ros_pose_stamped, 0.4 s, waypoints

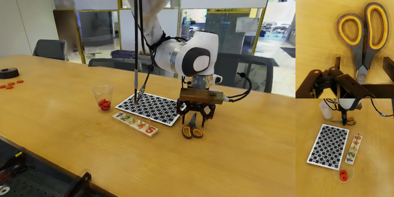R 599 -307 12, -1 0 -100, -12 99 0, 72. Camera -3 -359 407, 83 34 -44, 38 -92 0
pose: {position: {x: 0.5990, y: -0.3068, z: 0.0121}, orientation: {x: 0.062, y: -0.998, z: -0.001, w: 0.005}}
gripper: {position: 0.0718}

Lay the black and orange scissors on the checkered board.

pose: {position: {x: 0.5983, y: -0.3061, z: 0.0125}, orientation: {x: 0.061, y: -0.998, z: -0.002, w: 0.006}}
gripper: {position: 0.0683}
